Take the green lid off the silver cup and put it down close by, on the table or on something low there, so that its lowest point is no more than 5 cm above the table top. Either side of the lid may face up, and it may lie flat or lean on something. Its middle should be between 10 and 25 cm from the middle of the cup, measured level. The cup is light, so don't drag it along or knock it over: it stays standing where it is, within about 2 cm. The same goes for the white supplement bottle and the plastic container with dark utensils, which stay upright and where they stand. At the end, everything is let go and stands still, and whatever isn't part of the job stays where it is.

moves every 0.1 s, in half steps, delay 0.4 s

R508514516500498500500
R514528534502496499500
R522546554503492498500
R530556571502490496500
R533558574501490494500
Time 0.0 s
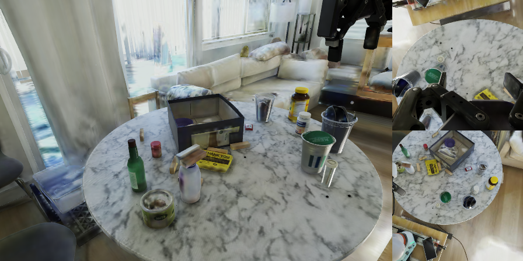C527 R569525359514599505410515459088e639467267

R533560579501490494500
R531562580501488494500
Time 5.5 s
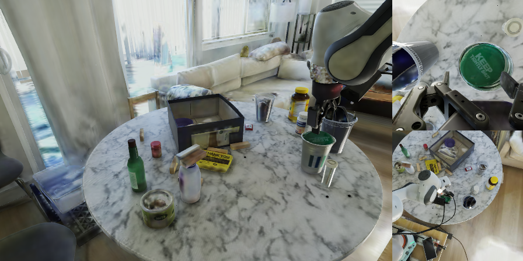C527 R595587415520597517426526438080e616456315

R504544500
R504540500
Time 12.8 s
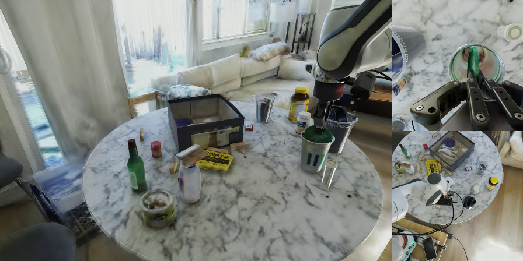C527 R594591415506599508439510421008e615457319

R501496494
R501498494
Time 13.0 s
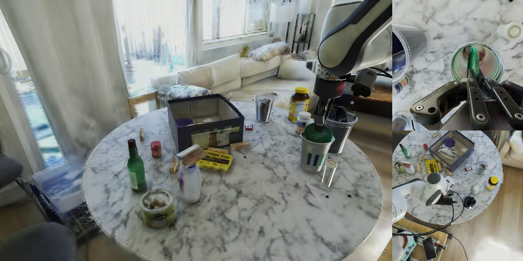C527 R593589416506599509439511421008e616457318

R500498496
R501496497
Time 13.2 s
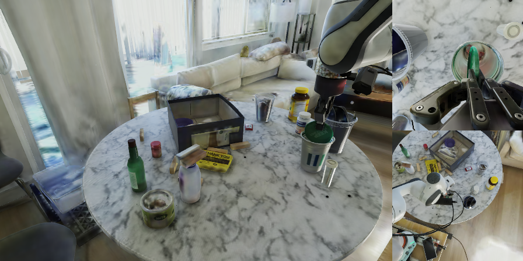C527 R593588416506599509439511421008e616456317

hold
hold
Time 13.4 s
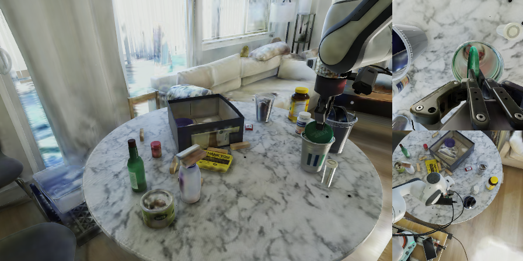C527 R594588415506599509439511421008e616456317

hold
hold
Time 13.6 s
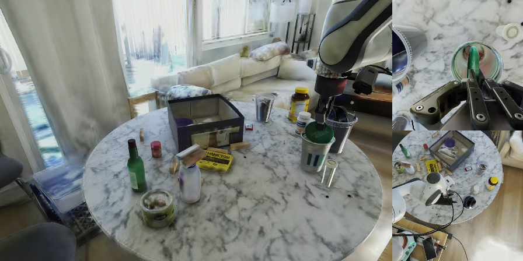C527 R594588415506599508439510421008e616456317

hold
hold
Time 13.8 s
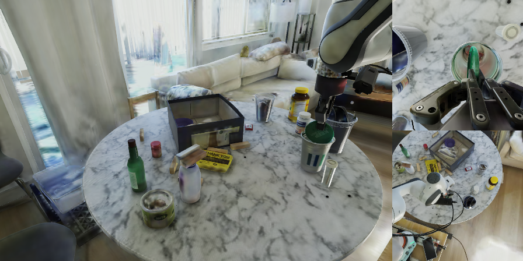C527 R594587415506599508439510421008e616456316

R499478498
R499454498
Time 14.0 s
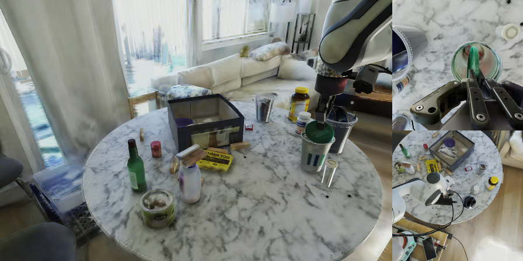C527 R594587415506599508439510421008e616456316

R498432501
R497416502
R478428488507502496492
R461446472511502491492
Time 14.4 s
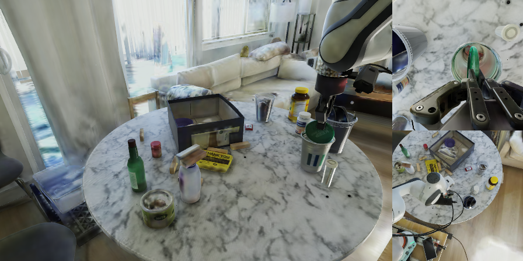C527 R594586415506599508439510421008e617456315

R442470456516502485492
R433488443520504483492
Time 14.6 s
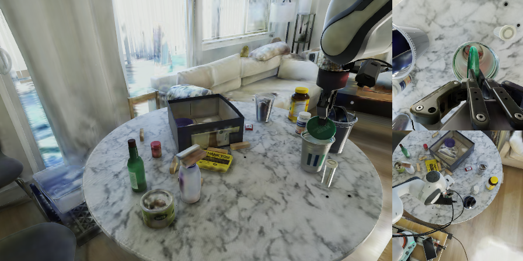C527 R594583415506599508439510421008e617456313

R438498440520504483492
R441506440522504482492
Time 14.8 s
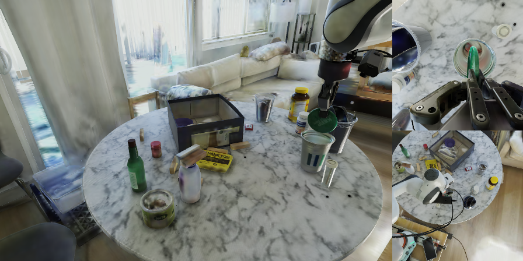C527 R593576414506599509439511421008e619455308

R442510442524504482492
R445514447524504485492
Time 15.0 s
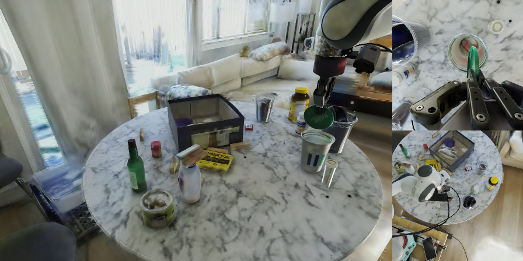C527 R589573413508599511440514422008e619455305

R444524448525504484492
R443532451525504484492
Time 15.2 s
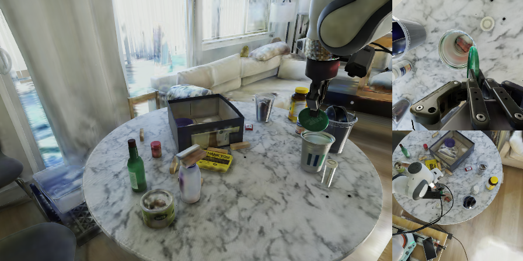C527 R583573408513598515440519422008e619455302

R443536455524504485492
R446550459525502487492
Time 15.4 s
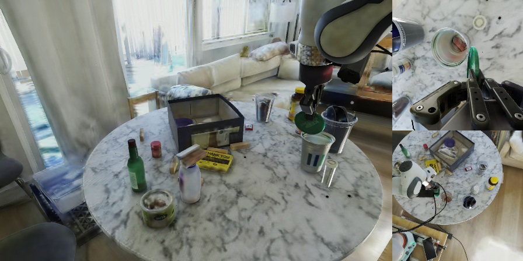C527 R577573402518596520441527424008e619455299

R447566465524502485492
R452574469520502487492
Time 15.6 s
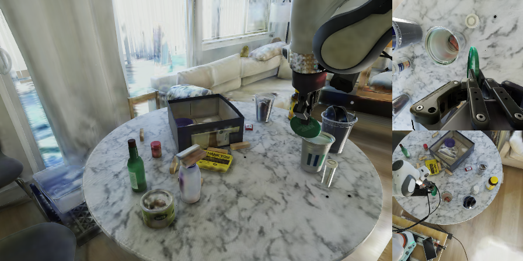C527 R573575398523594525442533426008e617455297

R456588476519502488492
R463598483518504487492
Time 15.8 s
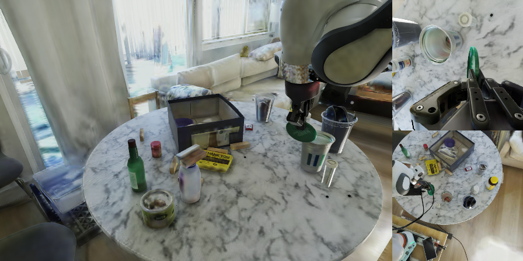C527 R568577394527592530443540428008e616456296

R469598489518504487492
R472602497518504487492
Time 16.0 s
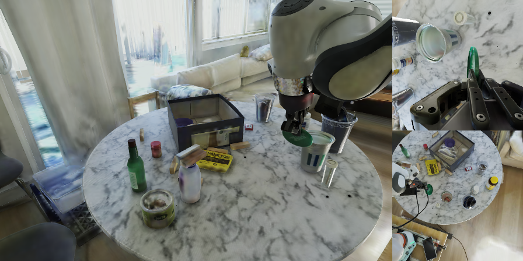C527 R565580391530588536445547431008e614456297

R472598504515504490492
R473594505514502491492
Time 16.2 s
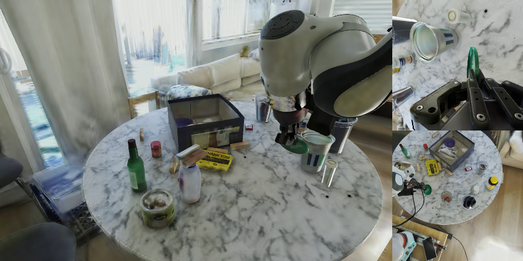C527 R562585388534585540447552434008e610456301

R472584504510502494492
R473564503507502496492
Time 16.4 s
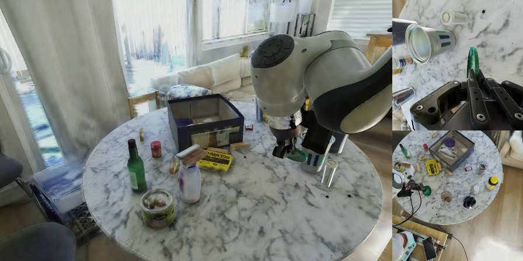C527 R562591386538581544449558437008e607456307

R474554500507500496492
R475548502508500497492
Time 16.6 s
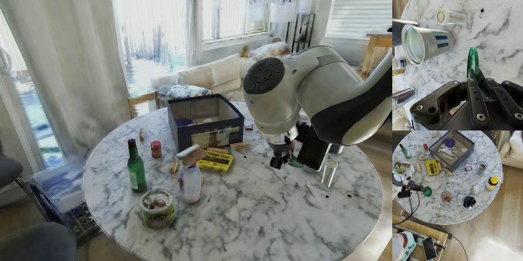C527 R561597386541578548451563440008e603457314

R477544501510498496492
R480544498508498497492
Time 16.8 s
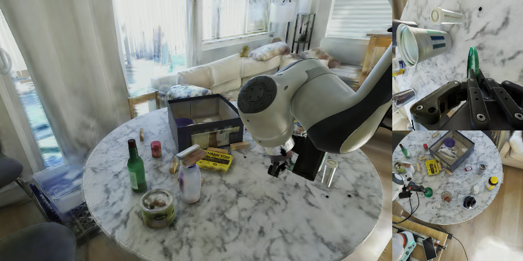C527 R561600386543576549451565442008e600459319

R480542498506498498492
R480536498
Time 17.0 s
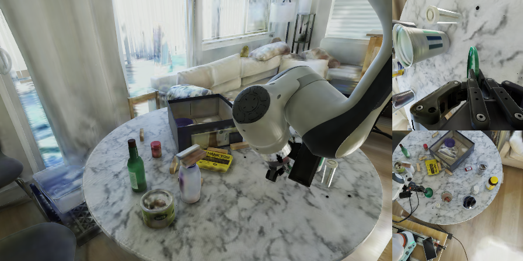C527 R561604387545574550452567443008e597461324

R481536500
R483536499
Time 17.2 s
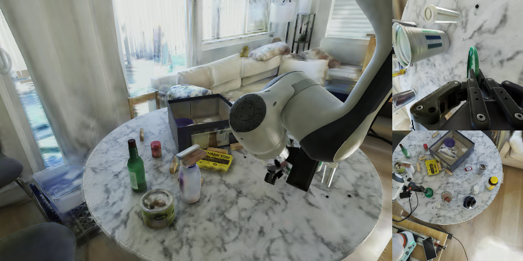C527 R561605387546573551453569444008e596462326

R485536498
R485532498
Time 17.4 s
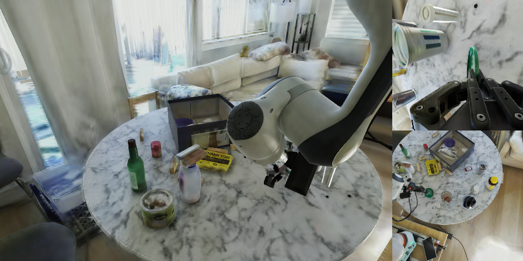C527 R560607387547571552454570445008e594463328

R485528498
R486524500
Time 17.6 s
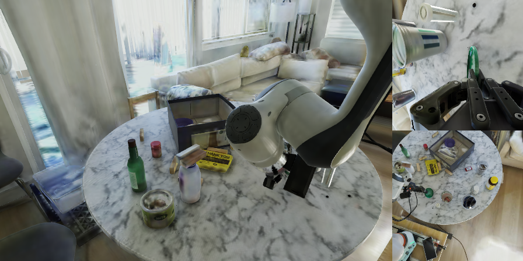C527 R560609387547571553455571446008e593464330

R486522500
R486520500
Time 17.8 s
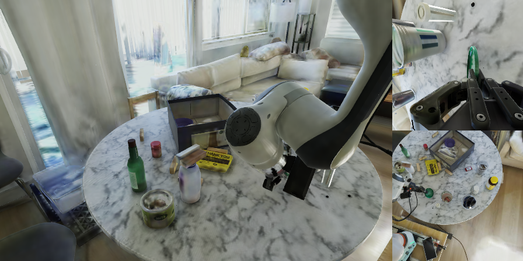C527 R560610387547571553455571446008e593464331

R487518499
R492514498
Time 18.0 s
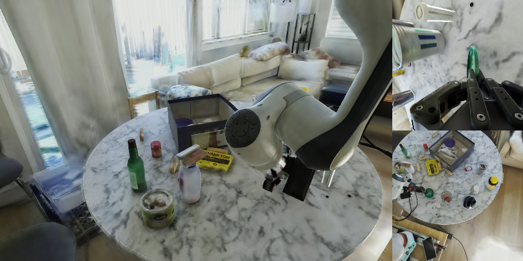C527 R560610387547571552455571446008e592465331

R494508499
hold
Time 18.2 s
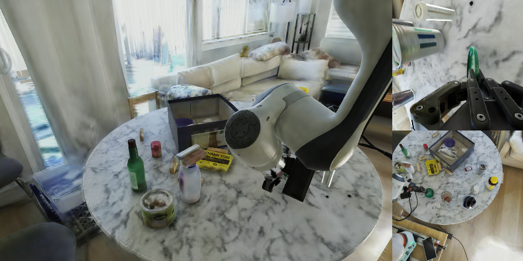C527 R559611387547571553455571446008e592465332

hold
hold
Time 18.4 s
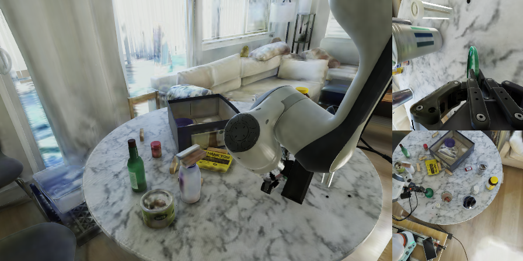C527 R559612386546571553454571446008e591466333

hold
hold
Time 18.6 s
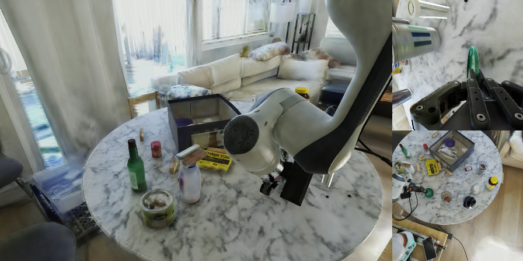C527 R558613386546571553454571446008e590466334

hold
hold
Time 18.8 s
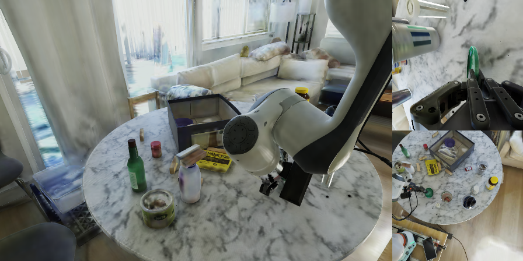C527 R558613386546571553454570446008e590467334

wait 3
R502496499502500499540
R502496499502500499540
R502496499502500499540
R503496501502500499540
R503498501502500499540
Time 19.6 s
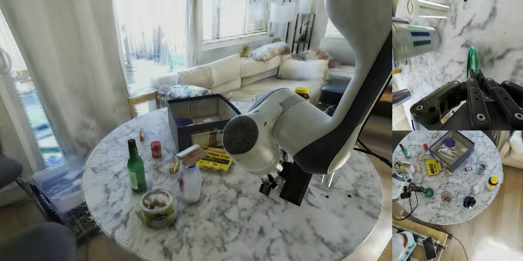C527 R558613386546571553454570446009e590467334

R503498501500500500540
R503498501500500500540
